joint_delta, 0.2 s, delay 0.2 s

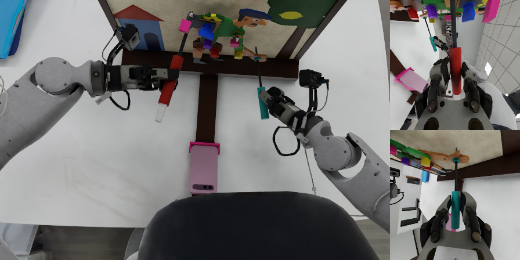R joints -73 -35 49 -105 7 7 10, 447 -150 162, 68 58 -45, 12 -69 -71, 20. L joints 24 -41 -7 -77 -68 -24 -54, 445 82 309, 8 -99 -8, -3 -8 100, 26. Camera 193 31 1072, 17 0 -99, 1 -100 0

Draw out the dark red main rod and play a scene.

R540413452532457537513480 L500500500500500500500474
